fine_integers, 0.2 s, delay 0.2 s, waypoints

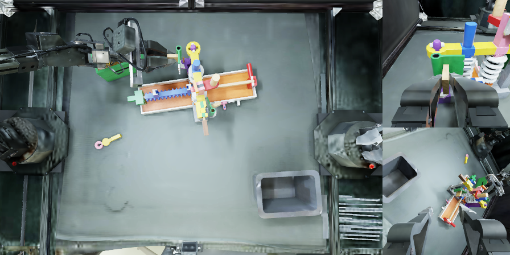R -7 -294 336, -1 68 -73, 57 61 56, 40. L 216 48 136, 7 -96 -27, -100 -7 1, 7. Camera -5 -7 717, 7 1 -100, 1 -100 0
-710,-29401,33622,-8069,-26096,-10228,4014,21567,4835,13567,14757,-13627,11052,749

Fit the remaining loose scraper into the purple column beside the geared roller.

-697,-29468,33584,-7949,-26158,-10091,4062,21520,4219,13597,14736,-13560,11263,0
